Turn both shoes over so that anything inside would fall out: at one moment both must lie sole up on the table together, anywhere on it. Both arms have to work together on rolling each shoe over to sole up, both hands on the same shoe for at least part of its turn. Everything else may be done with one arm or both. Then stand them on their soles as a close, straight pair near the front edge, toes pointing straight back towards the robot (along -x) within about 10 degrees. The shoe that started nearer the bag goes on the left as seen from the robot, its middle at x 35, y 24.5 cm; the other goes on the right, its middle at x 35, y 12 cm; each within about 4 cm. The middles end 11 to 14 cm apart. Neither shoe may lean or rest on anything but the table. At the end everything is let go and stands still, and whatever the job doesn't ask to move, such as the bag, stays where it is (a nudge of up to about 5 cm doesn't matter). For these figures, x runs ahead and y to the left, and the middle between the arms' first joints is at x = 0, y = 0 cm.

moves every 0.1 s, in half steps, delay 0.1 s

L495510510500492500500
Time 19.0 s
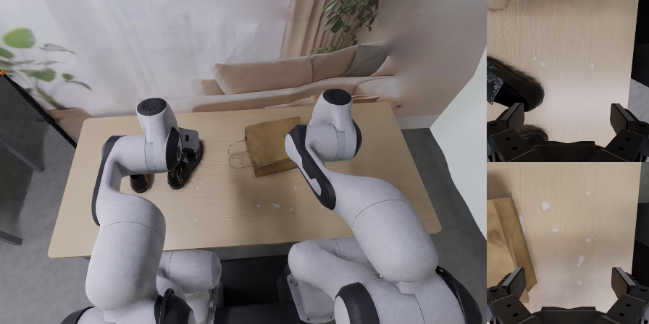C559 R553717378499600501505501400085e562633260 L442715370500600501506501400085e450633251

L491520519500484500500
L479542543498468500500
L474556558498454500500
L469564570498448500500
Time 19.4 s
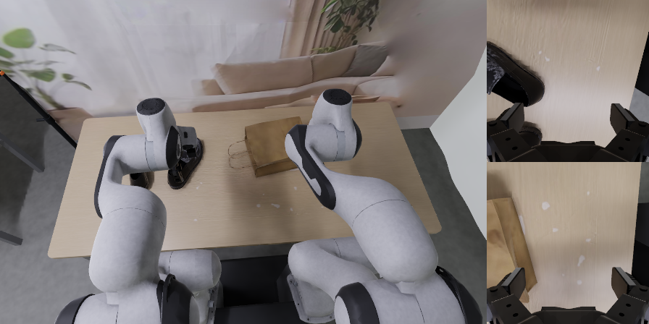C559 R553717378499600501505501400085e562633260 L439720375500600501524501403085e451630258

L471564570500448500500
L469562568500448500500
L469564568500448500500
L469566570498448500500
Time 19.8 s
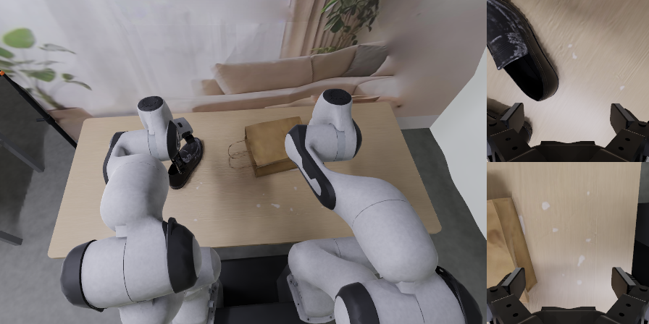C559 R553717378499600501505501400085e562633260 L432734389500600501560501420085e450625280

L469564570498448500500
L471560568498450500500
L470558564500450502500
L479544547500464502500
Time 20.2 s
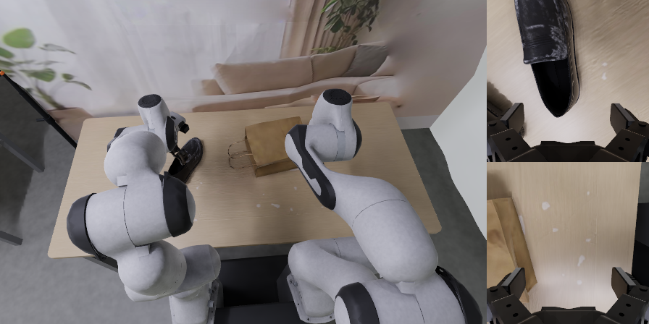C559 R553717378499600501505501400085e562633260 L426747403501600500586499449085e446626301

L486530531500478502500
L495508512500490500500
L496500504
hold
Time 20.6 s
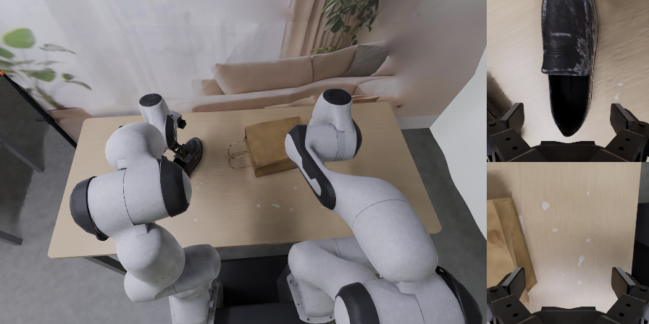C559 R553717378499600501505501400085e562633260 L424752408500600500592500462085e443628310

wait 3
L506526498
L510550499
L510592499
L506612500
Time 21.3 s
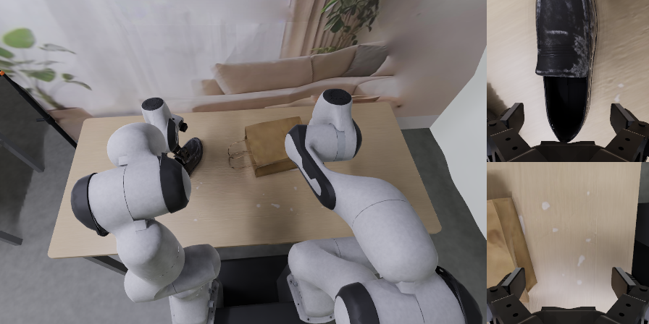C559 R553717378499600501505501400085e562633260 L425759408500600499592499462085e442629313

L502600502
L500578506
L498542506
L500528502
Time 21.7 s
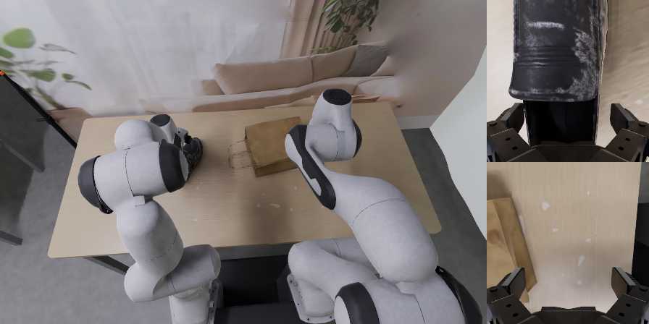C559 R553717378499600501505501400085e562633260 L425779408500600500592499462085e439634326

L500514502500498500460
L500506502500498500460
L498502502500500500460
L500502500500500500460
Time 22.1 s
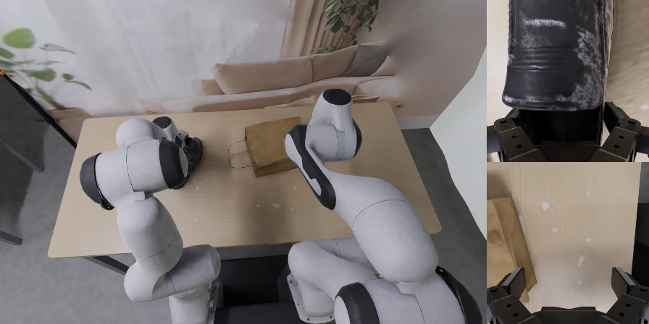C559 R553717378499600501505501400085e562633260 L425780408500600500593499462070e438636328

L500502500500500500460
L500502500500500500460
R492500503500494506500 L500480500500500500460
R483498509497486514500 L500458500
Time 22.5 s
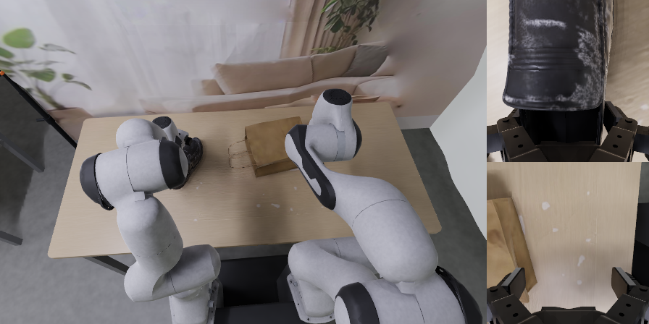C559 R553717378498600501505501400085e562633260 L425780408500600499593499462068e439635326

R467496520496474528500 L500406500
R458496527494466536500 L502372500
R452494529495464542500 L522358502503492484490
R452494527499462542500 L542366507506484470490
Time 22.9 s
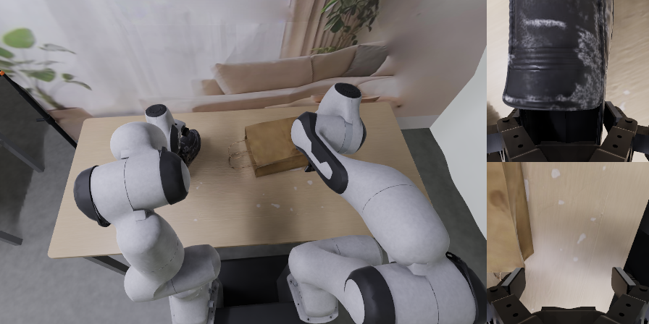C559 R546717382479598496525502403085e567630267 L426760408502600500593498464068e442630315

R450492527503462544500 L559386510507480454490
R450492527505464544500 L565394512507478450490
R450492531507466547500 L571404515506478444490
R452492531509466547500 L569412515504476444490
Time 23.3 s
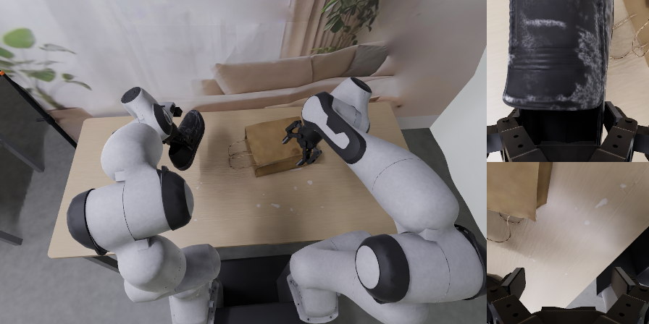C559 R535715387451586489548516414085e572627279 L438736410532594508593470478068e445626302

R452494529513468547500 L569418515502478444490
R452494531515470547500 L567420515502480444490
R450494529517474547500 L569418513498482444490
R452492531519476547500 L567418515496482444490
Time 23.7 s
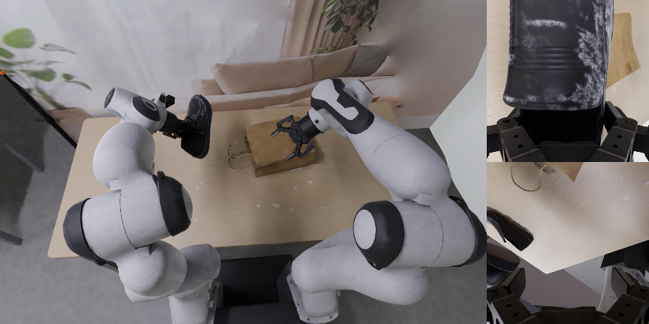C559 R525713393428567483556543430085e572626293 L453719413566574516575435492068e445625298

R452492531521478548500 L565420516494484445490
R454492531521478550500 L565420514494486445490
R454494531525482550500 L549442511495490458490
R454494533525486550500 L532462508496494472490
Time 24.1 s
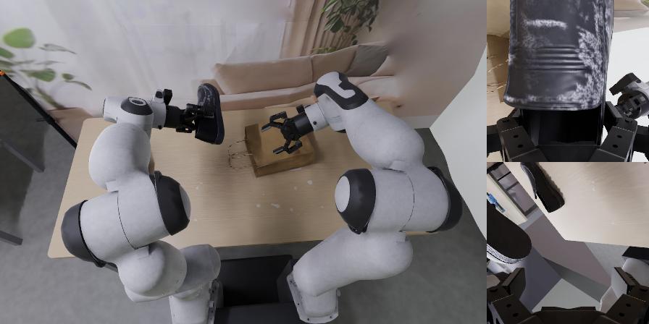C559 R515712399411541478546572448085e566626308 L466703416587545522545411502068e444625298

R452492531527490548500 L514484505497496488490
R454492531527490550500 L504490502
R454494531527494550500 L500496502
R456494531527496550500 L500496500
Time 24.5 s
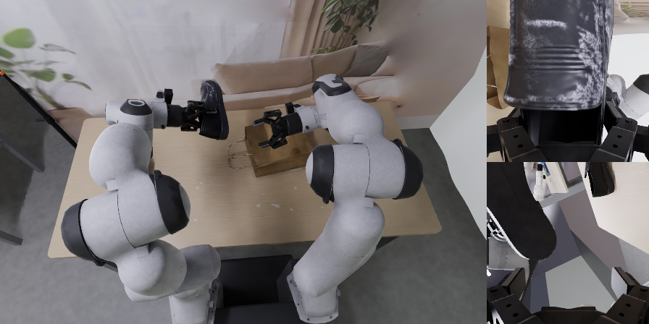C559 R504710404404512476519592467085e555630326 L469701416590537523537407505068e444625298

R454494531529500548500
R454490531529502550500
R456494531527506550500
R458496529525508548500
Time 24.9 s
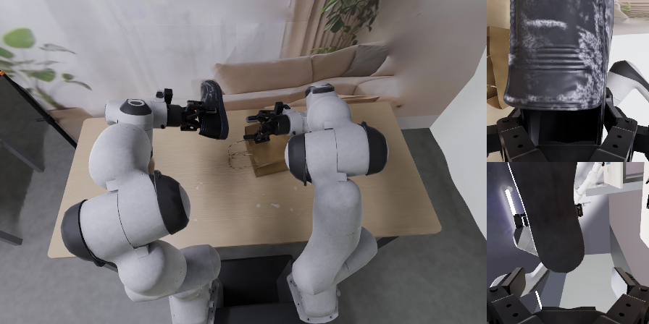C559 R495708410405481476484598488085e547639341 L469700416590537523537407505068e444625298

R468496522518508535500
R479496517510506523500
R493494510505502510500
R500496504
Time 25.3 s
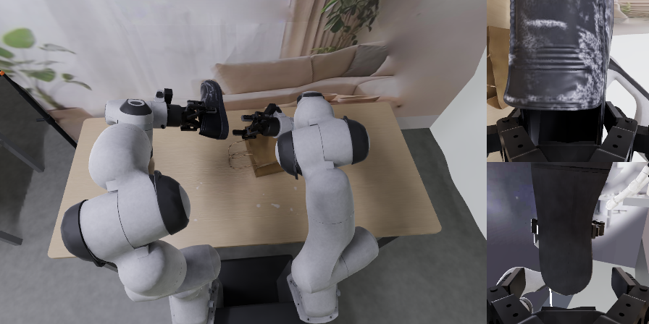C559 R489707414410463477462592500085e543646350 L469700416590537523537407505068e444625298

hold
hold
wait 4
R484494495
R471486490
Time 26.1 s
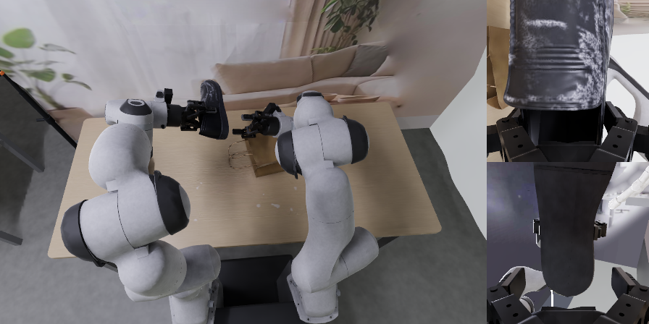C559 R488707414411462476461592500085e543646349 L469700416590537523537407505068e444625298

R443474482
R427466481
R433470483
R449478488
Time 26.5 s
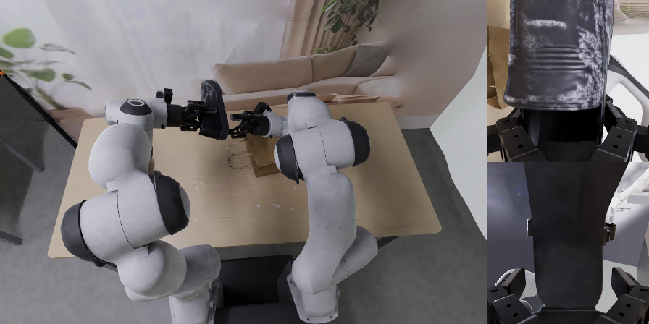C559 R477702410411462476461592500085e542643345 L469700416590537523537407505068e444625298

R472488496
R482492497
R490496499498502498460
R496498500498502500460
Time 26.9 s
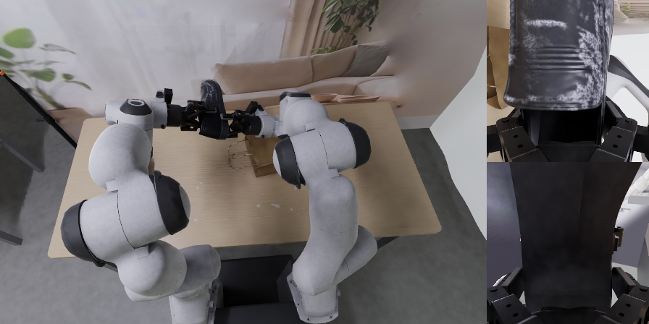C559 R471700409411462476461592500083e541641342 L469700416590537523537407505068e444625298

R498498500500502500460
R498498500500502500460
R498498500500500500460
R498498500500500500460
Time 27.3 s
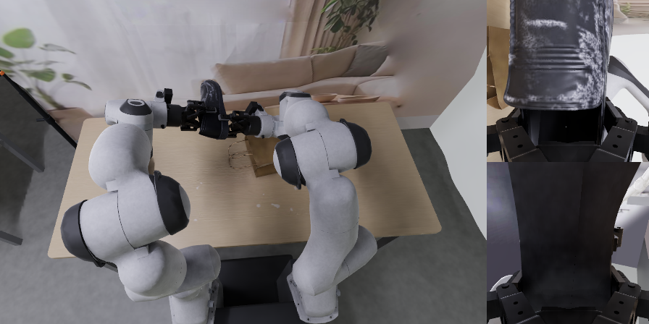C559 R471700409410463477461592500071e541641342 L469700416590537523537407505068e444625298

R498494500503500492460 L502498500503502492490
R500492500503500486490 L502494502505502486490
R500484500508500468490 L504486500508502468490
R500478498511502459490 L506480500511502459490
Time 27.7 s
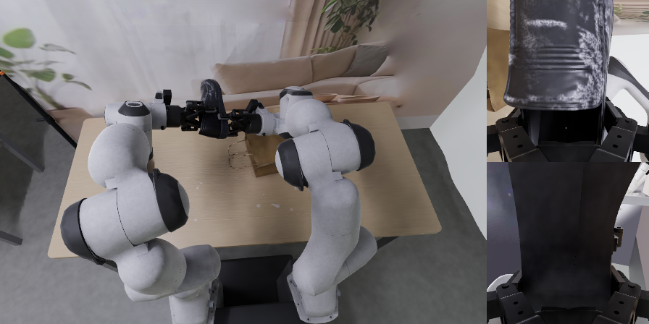C559 R471699409408470476468595502071e543638338 L469699417592530524530405503068e443626300

R500474498514502449490 L506476498514500449490
R500474498512502449490 L506476500511500451490
R500478500512500449490 L506480500511500451490
R500478500514500449490 L506480502513502451490
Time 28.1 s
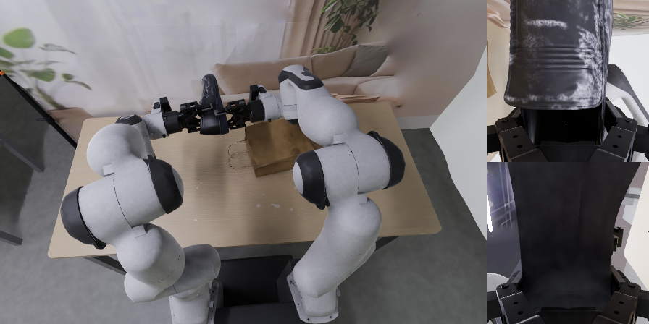C559 R472693409403505475503599511071e550630324 L470694417597494525495400494068e439628309

R498478500514500449490 L506478502514502449490
R498478498514500449490 L506478500514502449490
R498478498513500451490 L506478500513500453490
R498478498511500455490 L508478501511500455490
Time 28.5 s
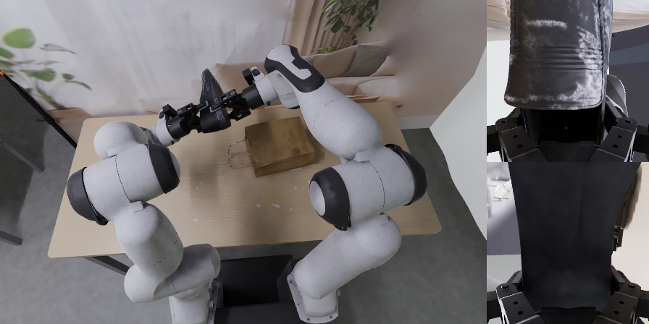C559 R473688410412543477538590520071e556626313 L470689417587457523460410484068e436633321

R498484498508500468490 L506484500508502468490
R496492500505500478490 L506490502505502478490
R494498498503500492490 L504498500503502492516
R494498496 L502500498500500498516
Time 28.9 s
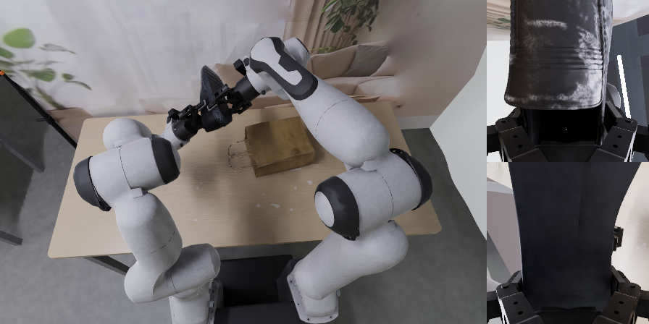C559 R473686410423561480556579525071e557626310 L471686417576438520442421480068e434637329

R496500496 L486514495500502502516
R496498498 L469528490500502500510
R500494502 L431556481500502502500
R500494500 L409574476500500504500
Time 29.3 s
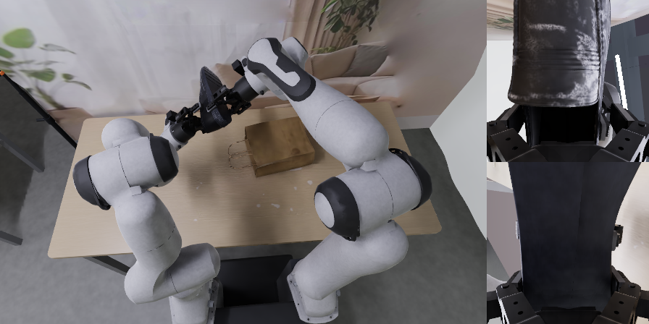C559 R473686409424562480557578525071e557625310 L467689416576438520442421480084e432639331

R491508487500500494490 L397570477494502526500
R482522475499498488490 L399558479489502543500
R462550447498496472490 L413536486488502557500
R453568431499496462490 L425526485486502555500
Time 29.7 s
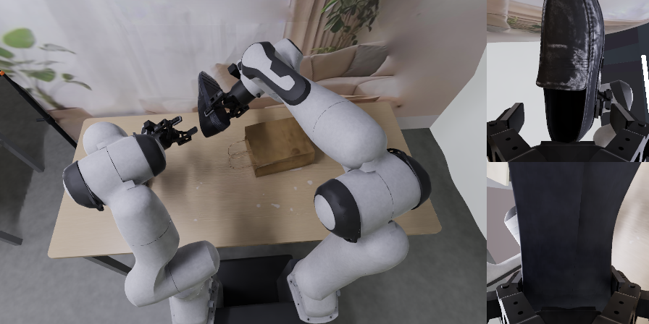C559 R470690406430567478563574525071e556625309 L446703412588458523461409484084e425641332

R445580420499496456490 L439530490484502555500
R445580420499496456490 L438528492484502555500
R449582426501496456490 L437524490484502555500
R447582428501496456490 L439526490484502555500
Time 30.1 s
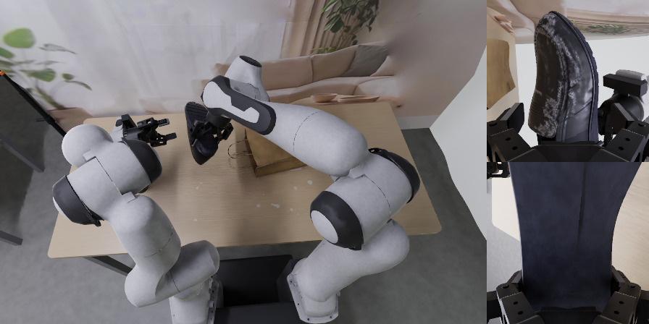C559 R459708389456586474582551528071e552626308 L431708410597499526500400495084e426635322

R447584426501498458490 L440532492484502555500
R451586428501498458490 L438534492484502555500
R452592439503498460490 L436538492484502555500
R454596443503496462490 L435542490484500555500
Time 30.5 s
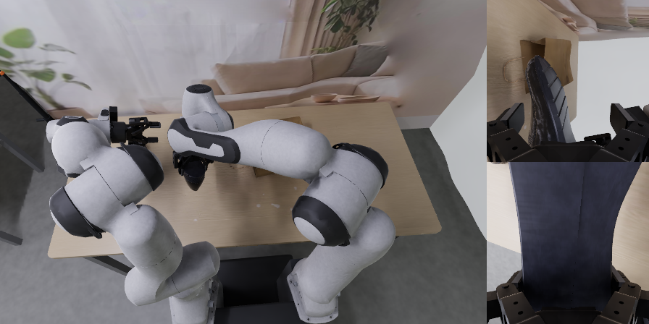C559 R449727373485595473593523530071e541628312 L418713409589540523540408505084e429631315

R463604455502498470490 L437550490484500555500
R472606464502498478490 L435554490486502555500
R485604485503500490490 L435564488484502555500
R492598495 L433572487484500555500
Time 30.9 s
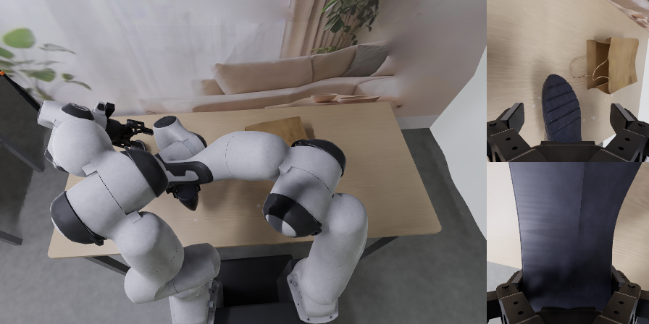C559 R442753363507596474594502533071e526635319 L402724408562577516576436514084e433629312

R498582502 L435582488484500557500
R500572500 L435586490484500557500
R496554500 L439582490486500553500
R496544500 L439578490487500549500
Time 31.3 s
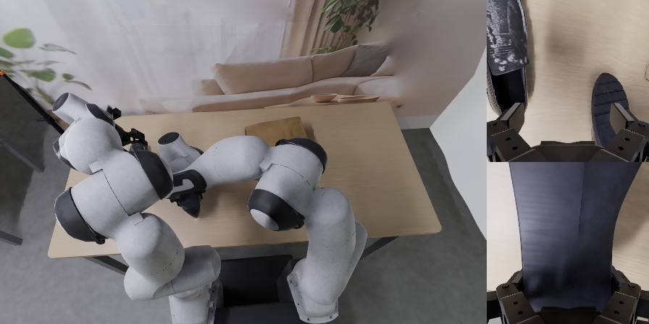C559 R442768363506597475595502533071e520639323 L390739406531595508593468519084e435629312

R498526500 L449564490489500539500
R496516498 L458552493490500531500
R498504498500500500514 L472532496493502522500
R498498500500500500514 L478522495495502516500
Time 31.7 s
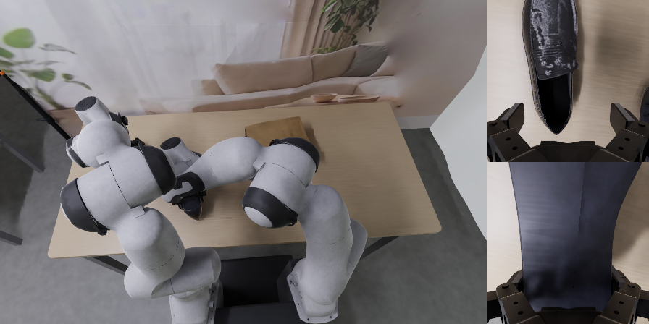C559 R442774363506597475594502533071e518641325 L381751405505600502598495520084e435631316

R498478506500500500514 L490510497497500508500
R497462510500500500509 L494506496
R505426516 L498504498
R511402521 L496502498
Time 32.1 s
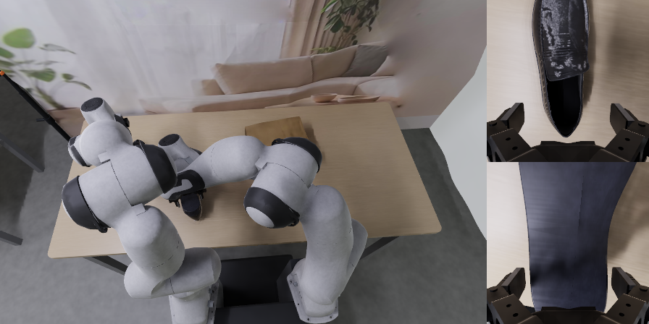C559 R441768364506597475594503533085e520640324 L379752405500600500598500520084e435631317

R549400517 L496502498
R584418510
R612444502
R614450498
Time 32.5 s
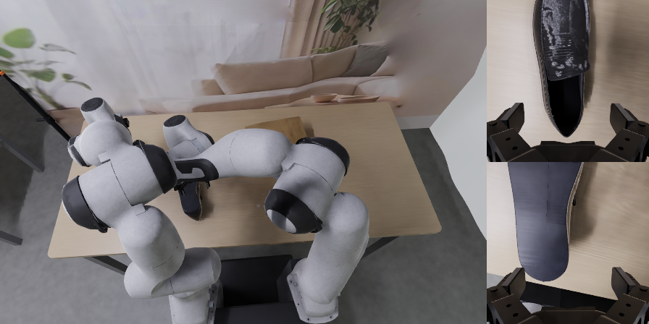C559 R453750368506597475594502533085e532632318 L379752404500600500598500520084e435631317

R609452495
R605456495
R574468497
R548480497
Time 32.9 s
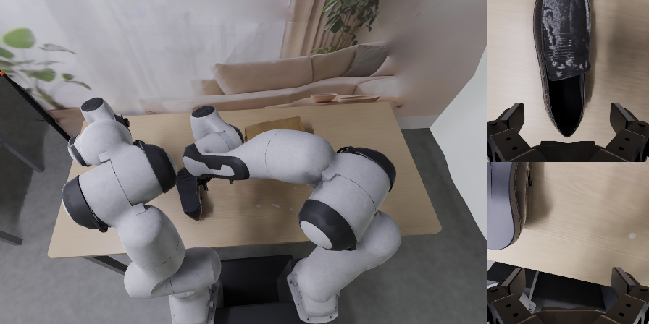C559 R477739368506597475595502533085e547626308 L379752404500600500598500520084e435631318

R516494497
R506502496
hold
hold
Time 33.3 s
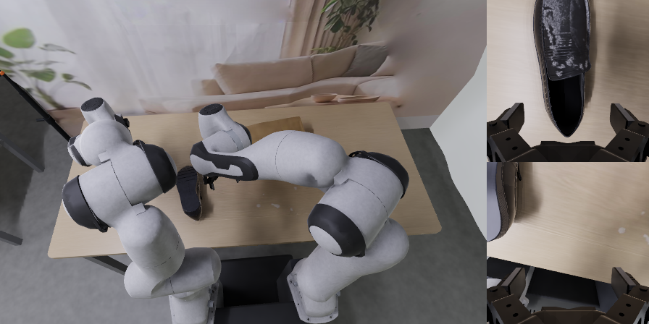C559 R479738368507597475594502533085e550625305 L379752404500600500598500520084e435632318

hold
L494526500500496498500
L490550499500492498500
L490590501502494498500
L496608506504496500500
L500598504
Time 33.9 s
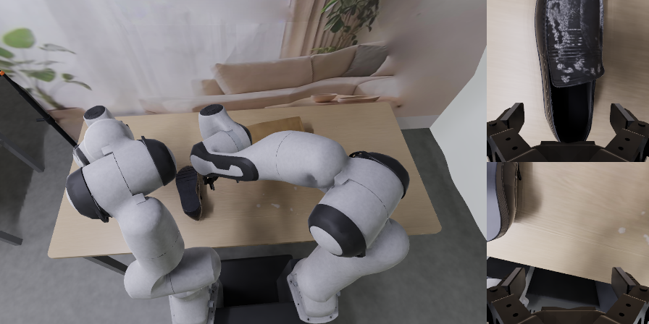C559 R479738368506597475594502533085e550625305 L377768404501600499597499524084e433636326

L500576504
L502540504
L500526504
L500514502500500500460
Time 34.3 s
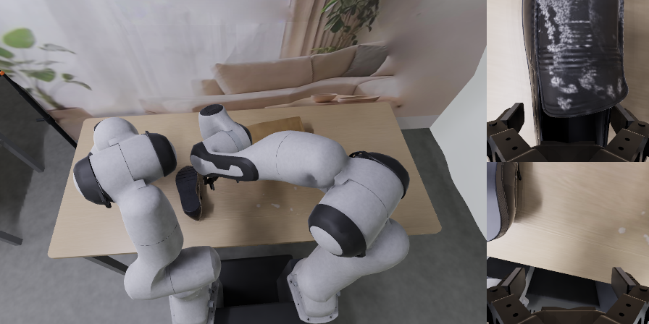C559 R479738368506597475594502533085e550625305 L377779404500600500597500524084e431641334

L500506502500500500460
L502500502502500500460
L502498502502500500460
L502500502502500500460
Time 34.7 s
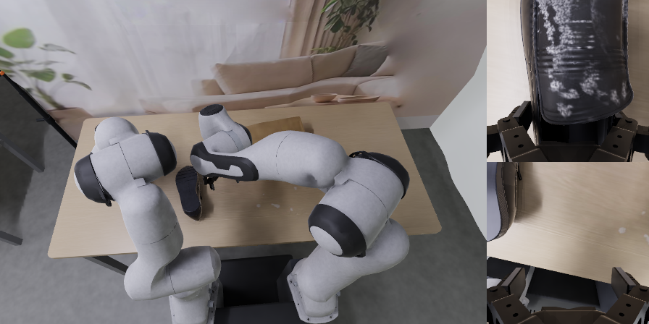C559 R479738368506597475594502533085e550625305 L377781404500600500597500524068e431642335

L502500502502500498460
R501494508497502508500 L502478502500500498460
R503490514493504516500 L502458502
R508480531488506531500 L502410502
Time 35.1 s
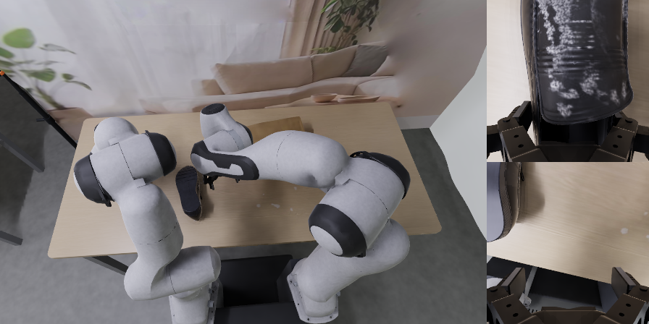C559 R479738368502596474595506532085e551625305 L377779404501600500597499524068e431640333

R509476539485506543500 L500378500
R511472545482508551500 L528370500503500492490
R511472541482508551500 L554380504505500482490
R507470541482508551500 L586402510508500472490
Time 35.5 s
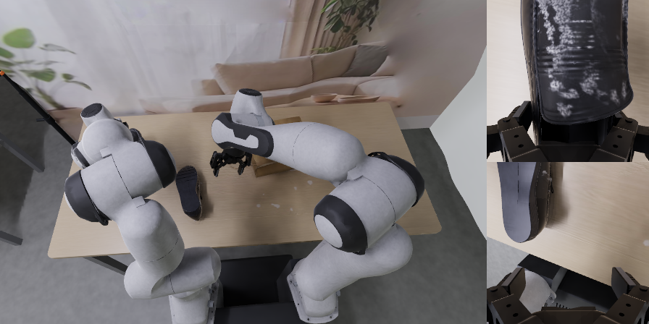C559 R481732377471589464589539524085e555625306 L380756405505600501597495525068e434633320

R505470544484508551500 L599410515510498467490
R507470549484508551500 L607418515511498461490
R507470549484510553500 L609422517511498461490
R507468547484510553500 L613426518511500461490
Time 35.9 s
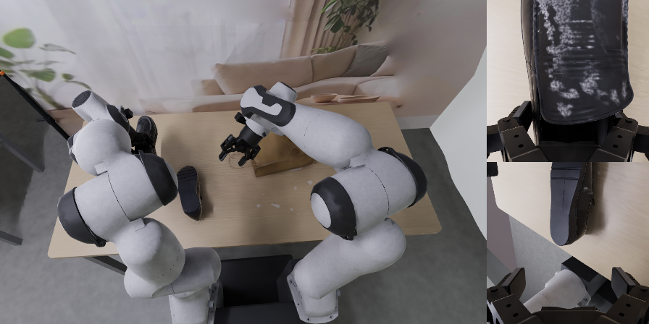C559 R483726386438567459569571512085e555626312 L400738407529595507592470525068e437628309

R509470547484510553500 L615428518511500461490
R509470547484508551500 L619430516511498459490
R509470549486510551500 L615432518511498457490
R509468549486510551500 L617432516511498457490
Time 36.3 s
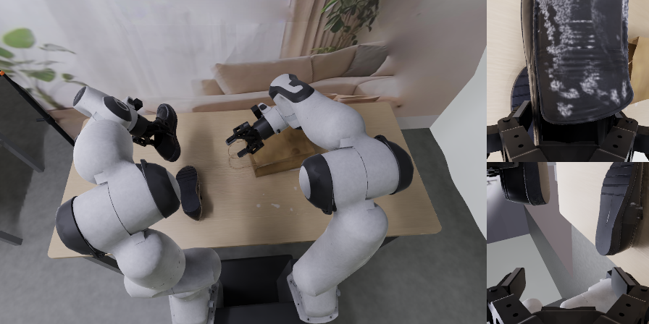C559 R485719395415533459537593498085e552630324 L424724410555582513579443523068e439626303

R509466547486512551500 L617432518511498459490
R511468549486512551500 L617430516511498459490
R513470549486514551500 L617428516511498459490
R511470547486512551500 L611432516511498459490
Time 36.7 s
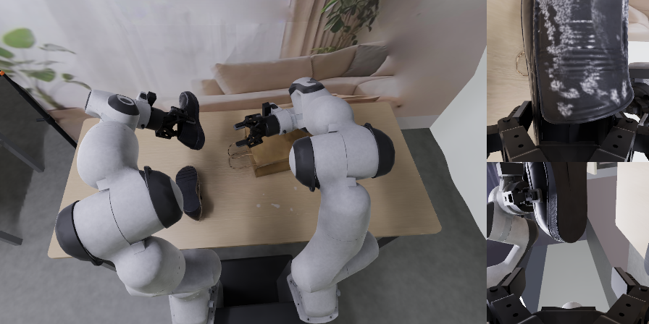C559 R487712405406496467500599487085e549636337 L449710414577561518558421520068e441626299

R509470545489512549500 L607434515511498461490
R506478534492508536500 L581450512508498470490
R504484522494506524500 L554464508505498480490
R501490510497502510500 L520480503505498490490
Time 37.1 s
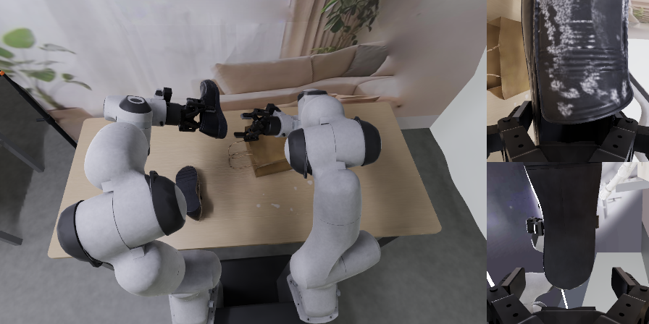C559 R489707413409465476469593481085e549644348 L468700416589540521538409516068e443625298

R500496504 L506488500
L500494500
L500492500
L500492500
L500494500
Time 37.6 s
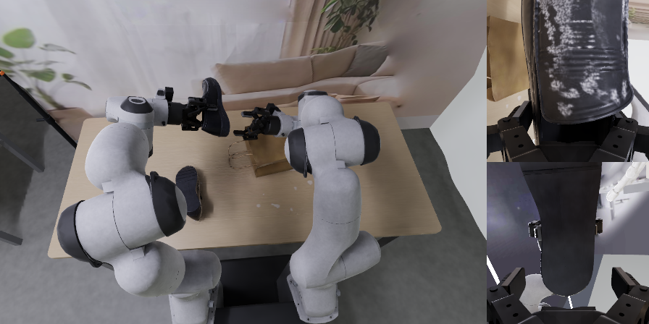C559 R489706414410462477466592481085e549645349 L470699417590538522535408515068e443625298

hold
hold
hold
hold
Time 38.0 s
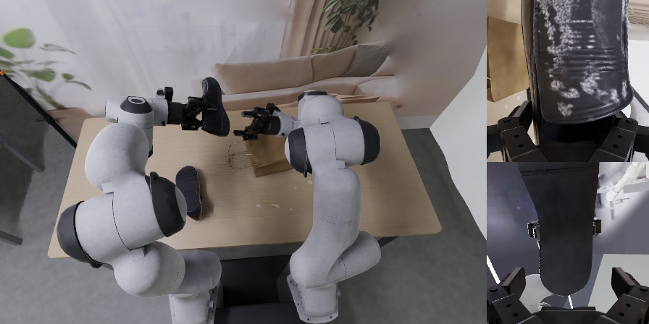C559 R489706414410462477466592480085e549645349 L470698417590537522535407515068e443625297

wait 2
R486490495
R471480490
R443470484
R425466481
